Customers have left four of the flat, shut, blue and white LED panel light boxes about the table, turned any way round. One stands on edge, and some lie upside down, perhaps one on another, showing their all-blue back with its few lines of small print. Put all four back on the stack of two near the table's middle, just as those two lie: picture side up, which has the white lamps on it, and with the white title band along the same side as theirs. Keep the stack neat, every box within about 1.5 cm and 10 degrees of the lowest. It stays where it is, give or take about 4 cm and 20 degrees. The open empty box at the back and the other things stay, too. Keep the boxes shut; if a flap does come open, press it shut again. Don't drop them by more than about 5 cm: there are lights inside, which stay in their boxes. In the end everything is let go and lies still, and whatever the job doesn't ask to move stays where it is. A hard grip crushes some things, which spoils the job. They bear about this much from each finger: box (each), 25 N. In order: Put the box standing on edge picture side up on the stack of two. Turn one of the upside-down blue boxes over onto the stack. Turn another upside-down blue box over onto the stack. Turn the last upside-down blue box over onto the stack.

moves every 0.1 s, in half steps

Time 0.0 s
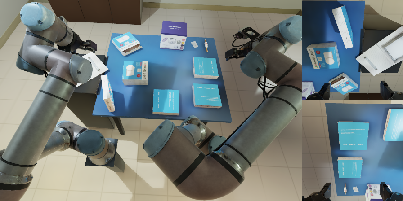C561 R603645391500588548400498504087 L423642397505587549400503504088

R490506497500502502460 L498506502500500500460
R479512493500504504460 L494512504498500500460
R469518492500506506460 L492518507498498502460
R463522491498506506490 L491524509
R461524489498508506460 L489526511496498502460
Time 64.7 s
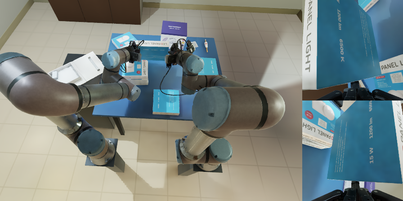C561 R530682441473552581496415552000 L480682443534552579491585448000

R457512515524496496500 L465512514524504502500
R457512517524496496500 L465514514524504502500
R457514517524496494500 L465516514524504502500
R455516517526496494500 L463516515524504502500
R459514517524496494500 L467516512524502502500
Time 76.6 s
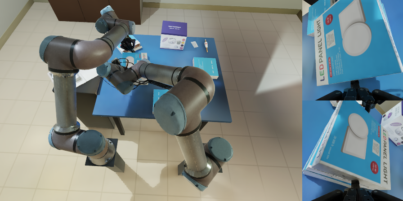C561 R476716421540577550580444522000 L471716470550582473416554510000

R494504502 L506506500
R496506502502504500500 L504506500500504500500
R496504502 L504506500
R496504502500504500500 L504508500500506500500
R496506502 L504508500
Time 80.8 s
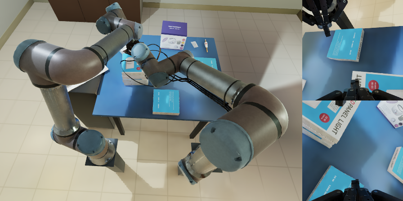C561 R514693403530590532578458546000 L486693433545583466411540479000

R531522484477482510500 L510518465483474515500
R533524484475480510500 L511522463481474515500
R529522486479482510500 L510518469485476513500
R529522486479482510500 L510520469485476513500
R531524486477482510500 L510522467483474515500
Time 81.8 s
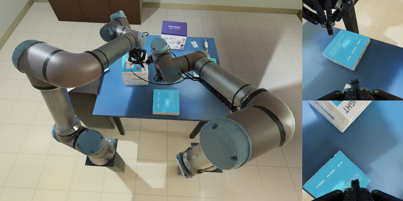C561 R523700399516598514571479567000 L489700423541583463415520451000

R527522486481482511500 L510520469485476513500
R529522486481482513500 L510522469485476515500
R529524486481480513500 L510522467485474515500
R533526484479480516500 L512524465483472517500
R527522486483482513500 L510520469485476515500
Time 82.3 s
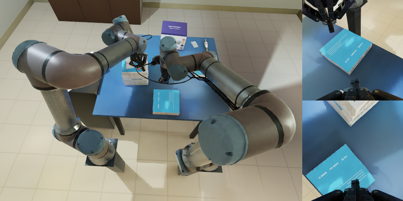C561 R528704397509600505565491576000 L490704419540583461422509438000

R529522486481482513500 L510520469485476515500
R529524484481480515500 L510522469485476515500
R531526484479480516500 L510522467483474517500
R527524486483482515500 L508520469485476515500
R529524486483482515500 L510520469485476517500
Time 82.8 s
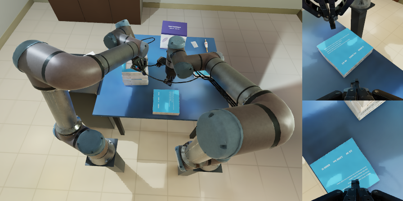C561 R532707395501600495557503582000 L492707414538583459430497429000

R529526484483480517500 L510522467485474517500
R531528484481480517500 L512524465485472519500
R527524486483482515500 L510520469487476515500
R527524486483482517500 L510522469487476517500
R529526486483480519500 L510522467485474517500
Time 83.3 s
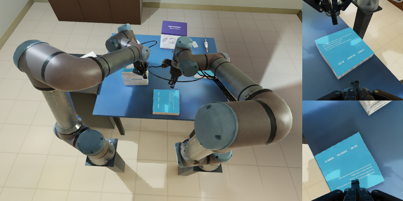C561 R536711394494599486548515586000 L493711409536583457441485421000

R531528484481480521500 L512524465485472519500
R527524486485482517500 L510520469487476515500
R529524486485482519500 L510522469487476517500
R529524486485482519500 L510522467485474517500
R531526484483480521500 L512524465485472519500
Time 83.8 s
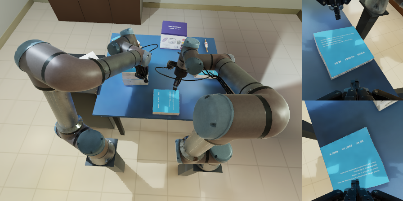C561 R541714392486596477538526589000 L495714404534583456454474415000

R527522486485482519500 L510520471487476517500
R527522486485482519500 L510520469487476517500
R529522486485482521500 L510522469487474517500
R531524488486482523500 L510524465485472519500
R527520490487484521500 L510520469487476517500
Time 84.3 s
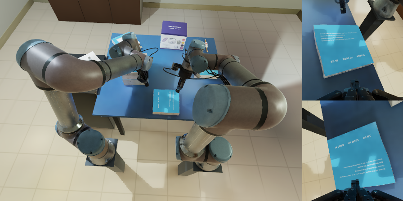C561 R545718389479592468526537589000 L496718400532583454468464412000

R527522490489484521500 L510522469487476517500
R527522490489484521500 L512522467487476517500
R531524488488484523500 L512524465487474519500
R529522488489484521500 L512522467489476517500
R529524488491486519500 L510524467491480515500
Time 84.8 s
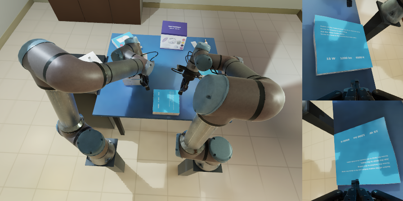C561 R550722388473587460514545588000 L498722395531582452483455412000

R527526488493488517500 L510526469493484513500
R527528490493490513500 L510528471493486511500
R525528488495492510500 L508528473495488508500
R523528488495494510500 L508526475494490506500
R521526488495494508500 L508526475494492506500
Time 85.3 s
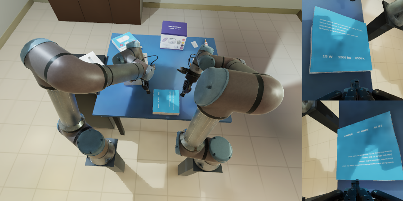C561 R554725386469584456507548587000 L499726391529582452492452413000

R519524489497496508500 L506522477496492506500
R515520491496496506500 L507518481496494504500
R512518493 L505518486498496504500
R508518495 L503518490
R506518496 L502518494
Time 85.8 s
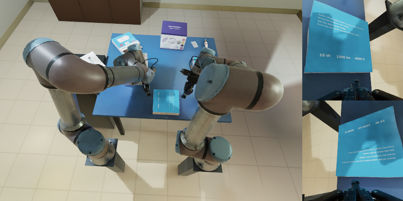C561 R556728385467582454504550587000 L500729388529582451496450414000

R504518496 L502518496
R504518498 L500518496
R504518498 L502516496
R504516498 L500514498
R502514498 L500514498
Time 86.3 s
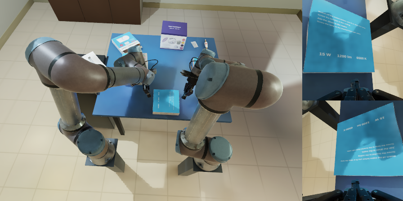C561 R556731385467582454504550586000 L500731388529582451496450414000

R502512498 L500512498
R502512498 L500510498
R502510498 L502510498
R502510498 L502508498
R502510498 L502508498
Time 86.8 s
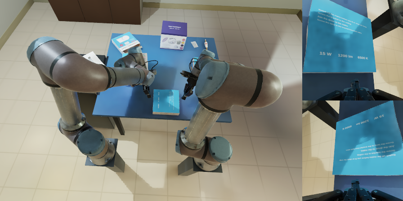C561 R557732385467582454504550586000 L500733387529582451496450414000

R502510498 L500508498
R502510498 L500508498
R500510498 L500508498
R500510498 L500508498
R500510498 L500508498
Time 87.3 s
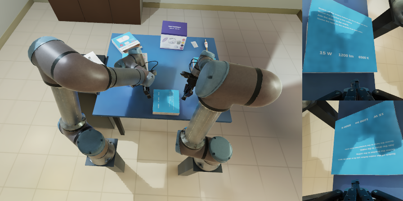C561 R557734385467582454504550586000 L500734387529582451496450414000

R502508498 L500508498
R502508498 L500508498
R502506498 L502506498
R500504498 L502504498
hold
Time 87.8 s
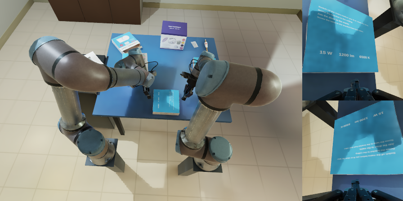C561 R557735385467582454504550586000 L500735387529582451496450414000

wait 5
R502506500 L500506500
R502514500 L500514500
R502520500 L500520500
R502526500 L500526500
R502528500 L500528500
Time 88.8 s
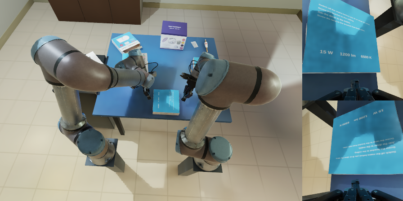C561 R557737385467582454503550587000 L500737387529582451496450413000

R500528500 L500528500
R500522500 L500522500
R500522500 L500522500
R500520500 L500520500
R500518500 L500518500
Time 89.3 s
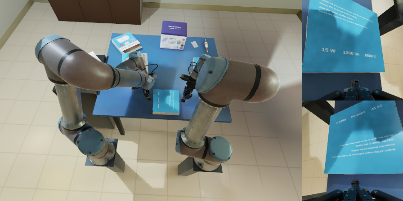C561 R557740385467582454503550587000 L500741387529582451496450413000

R498518500 L502518500
R498518500 L502518500
R496518500 L504518500
R496514500 L502514500
R494512500 L504514500
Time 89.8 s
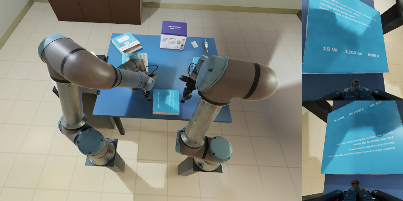C561 R557743385467582454503550587000 L501743387529582451496450413000

R492510501 L504512500
R492510501 L506510500
R492510501 L506510500
R492508501 L506508502
R494508500 L506508502
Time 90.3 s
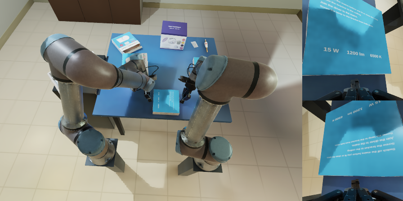C561 R556744385467582454503550587000 L502745387529582451496450413000

R494506500 L506506502
R494504500 L506504502
R492502501 L508502501
R492502501 L508500501
R492502501 L510500501
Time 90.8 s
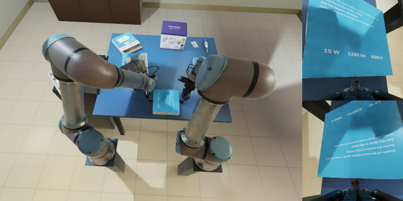C561 R555745385467582454503550587000 L502745387529582451496450414000

R490502501 L510500501
R490502501 L510500501
R492500501 L508500501
R492500501 L508500501
R492500503 L508500501
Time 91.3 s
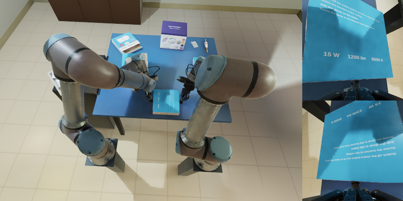C561 R554745385467582454503550587000 L504745386529582451496450414000

R494500502 L506500502
R496500502 L504500502
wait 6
R498498502 L502498504
R496498504 L504498504
R496486504 L504486504
R496472504 L504472504
R498452502 L504450502
R498432502 L504430504
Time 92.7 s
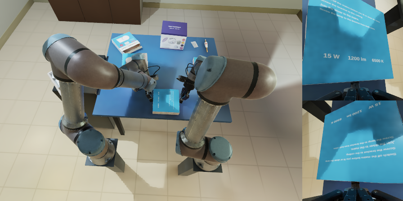C561 R553743385467582453503550586000 L504743386528582451497450414000

R498408502 L504406502
R498388502 L504386502
R498372502 L504372502
R498362502 L504362502
R494360504 L500358506
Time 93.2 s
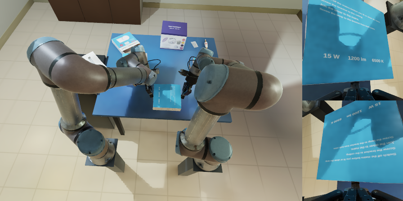C561 R553727385467582453503550586000 L504727387528582451497450414000

R491358509 L497358510
R481366519 L486364523
R470374530 L476370534
R455384547 L461382551
R444394562 L450392564
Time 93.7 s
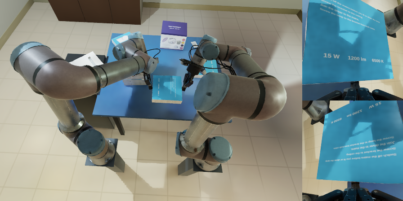C561 R551708388468582453503550586000 L501708390528582451496450414000

R433402575 L439402574
R428410583 L434408583
R426414585510500501500 L430414585510498497500
R424418586518500501500 L430418585518498497500
R433430575532500500500 L439430574532498498500
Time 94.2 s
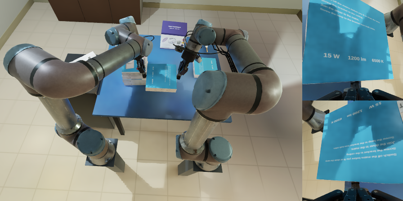C561 R541695400468584456503547588000 L492695402529584453497452412000

R440442564542500499500 L448440564542498497500
R450452554550500499500 L458450553550498497500
R457458547556498500500 L465458545556498496500
R463466539552498500500 L470466536554498498500
R468470532550498500500 L474470532550498499500
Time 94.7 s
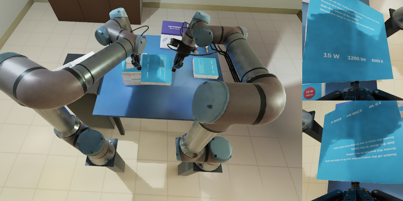C561 R534688409469592478503524597000 L485688410530592476497475403000

R474476526540498501500 L482476525542498499500
R479480519532500500500 L485482521532500498500
R485486513522500500500 L491486513522500498500
R488490507514500501500 L497490508514500499500
R492494505508500501500 L498494504508500499500
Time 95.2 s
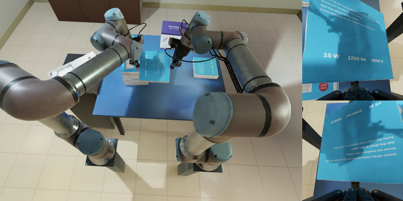C561 R532686411469595493503509600000 L482686413530595491498491400000

R494494502 L500496502
R494496500 L502496502
R494496500 L502496500
R496496500 L502496500
R496496498 L502496500
R492494503506500502500 L500494504506500498500
R490492507510500501500 L496492506512500497500
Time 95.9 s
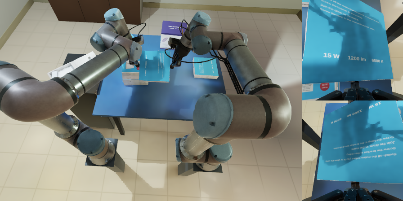C561 R532685412469595494503507600000 L482686413531595492498493400000

R485488513520498501500 L493488513520500499500
R481486517528498500500 L489486517528500498500
R476484524538498499500 L484482523538500499500
R472482530544498499500 L480480529546498499500
R476484526540498499500 L482482525540498499500
